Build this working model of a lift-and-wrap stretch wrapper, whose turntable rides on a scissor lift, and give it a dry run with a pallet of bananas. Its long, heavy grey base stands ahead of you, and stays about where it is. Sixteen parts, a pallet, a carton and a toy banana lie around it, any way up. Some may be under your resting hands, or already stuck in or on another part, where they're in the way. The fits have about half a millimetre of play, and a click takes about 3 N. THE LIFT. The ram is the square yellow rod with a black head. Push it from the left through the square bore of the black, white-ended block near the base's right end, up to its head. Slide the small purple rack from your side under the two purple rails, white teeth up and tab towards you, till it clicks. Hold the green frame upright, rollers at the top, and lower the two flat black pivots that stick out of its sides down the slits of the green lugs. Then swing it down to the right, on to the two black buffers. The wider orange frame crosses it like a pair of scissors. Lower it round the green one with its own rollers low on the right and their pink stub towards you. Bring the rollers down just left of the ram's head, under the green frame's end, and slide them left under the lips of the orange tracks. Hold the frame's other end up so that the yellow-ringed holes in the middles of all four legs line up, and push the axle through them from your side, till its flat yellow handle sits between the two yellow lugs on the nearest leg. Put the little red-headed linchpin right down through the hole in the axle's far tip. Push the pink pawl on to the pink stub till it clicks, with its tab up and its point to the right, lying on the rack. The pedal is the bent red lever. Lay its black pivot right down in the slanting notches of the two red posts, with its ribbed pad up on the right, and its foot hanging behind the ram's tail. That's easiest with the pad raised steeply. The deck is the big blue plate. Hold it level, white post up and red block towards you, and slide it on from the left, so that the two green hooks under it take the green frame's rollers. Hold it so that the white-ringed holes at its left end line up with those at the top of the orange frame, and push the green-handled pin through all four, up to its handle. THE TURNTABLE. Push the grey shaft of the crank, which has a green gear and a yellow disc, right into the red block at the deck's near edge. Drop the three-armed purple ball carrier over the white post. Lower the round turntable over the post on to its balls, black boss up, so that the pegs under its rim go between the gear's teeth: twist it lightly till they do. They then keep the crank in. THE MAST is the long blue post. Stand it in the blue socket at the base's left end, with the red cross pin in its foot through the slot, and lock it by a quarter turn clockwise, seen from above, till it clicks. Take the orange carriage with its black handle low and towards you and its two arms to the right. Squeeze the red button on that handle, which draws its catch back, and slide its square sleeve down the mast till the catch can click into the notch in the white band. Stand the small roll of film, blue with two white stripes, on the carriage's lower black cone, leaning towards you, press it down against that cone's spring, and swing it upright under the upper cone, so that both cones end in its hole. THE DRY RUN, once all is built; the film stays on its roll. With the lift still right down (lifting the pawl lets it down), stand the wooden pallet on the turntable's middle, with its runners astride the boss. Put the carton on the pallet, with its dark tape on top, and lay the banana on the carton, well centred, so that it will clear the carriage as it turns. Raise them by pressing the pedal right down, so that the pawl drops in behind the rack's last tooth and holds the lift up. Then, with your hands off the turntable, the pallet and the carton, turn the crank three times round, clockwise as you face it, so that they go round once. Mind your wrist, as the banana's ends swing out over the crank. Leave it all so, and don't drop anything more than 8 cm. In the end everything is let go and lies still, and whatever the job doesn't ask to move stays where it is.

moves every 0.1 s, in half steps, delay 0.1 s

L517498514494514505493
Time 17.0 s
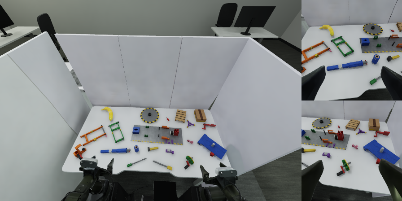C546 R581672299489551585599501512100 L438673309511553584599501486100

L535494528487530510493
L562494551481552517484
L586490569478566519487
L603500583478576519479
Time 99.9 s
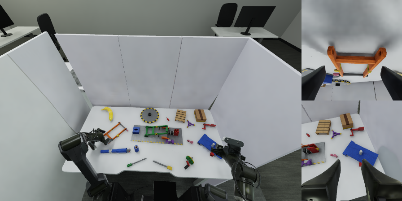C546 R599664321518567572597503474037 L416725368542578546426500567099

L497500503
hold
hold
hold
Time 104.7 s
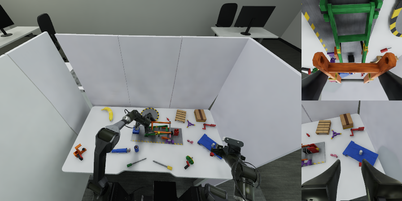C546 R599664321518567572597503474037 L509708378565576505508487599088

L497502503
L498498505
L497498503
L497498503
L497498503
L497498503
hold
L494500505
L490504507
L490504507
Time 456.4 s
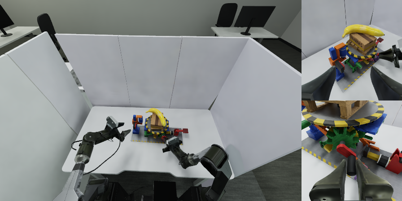C546 R531711354458542580589502545016 L466660350563548561570500428061

R505504498
R505502498
R505502498
R504502498
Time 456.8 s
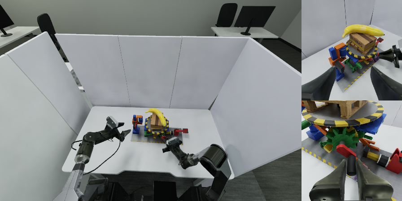C546 R531711353459542581589502545016 L466660350563548561570500428061

R504502498
R504504498
R502504499
R501502497
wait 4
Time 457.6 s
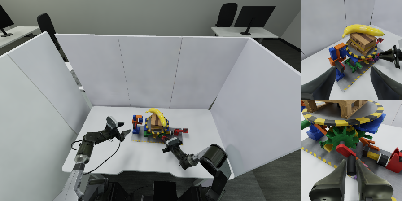C546 R531711353459542581589502545016 L466660350563548561570500428061

hold
R499504498
R498506496
R496508495
R494508496501500502500
R489508496
R487508495
R487506495
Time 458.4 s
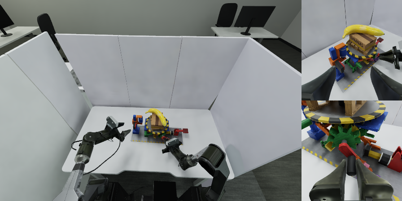C546 R530712352458541581589502545016 L466660350563548561570500428061

R485504496501498502500
R482504493
R480502494
R477500493
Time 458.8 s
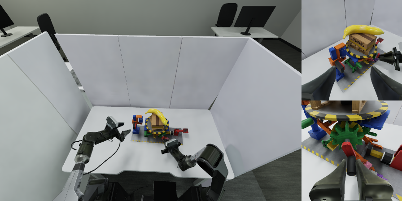C546 R528713351459541581590503544016 L466660350563548561570500428061

R478498495503498501500
R478494495
R475492494
R475490494
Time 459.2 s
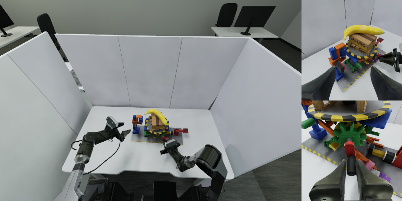C546 R527713351460541582590504543016 L466660350563548561570500428061

R473486494504496500500
R473482494506496499500
R473480493506494499500
R473476493506494499500
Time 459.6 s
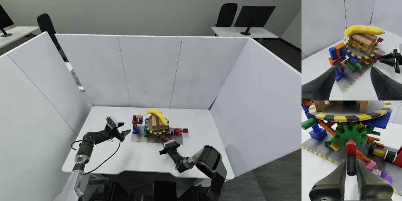C546 R526713350462541583591504541016 L466660350563548561570500428061

R471472493506494499500
R471468493507492501500
R473466494507492501500
R474462496508494503500
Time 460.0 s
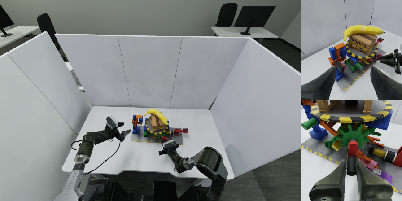C546 R525712349462542582591502541016 L466660350563548561570500428061

R478462501508496503500
R484460503508498503500
R485458505508498503500
R488454508509498505500
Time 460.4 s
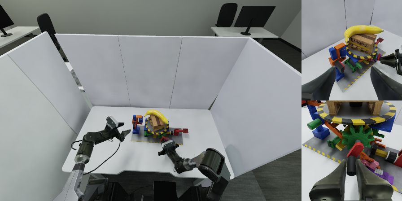C546 R524710348462543582591501542016 L466660350563548561570500428061

R489452509509498505500
R491452510510500507500
R494450511511500506500
R500500500500500500500
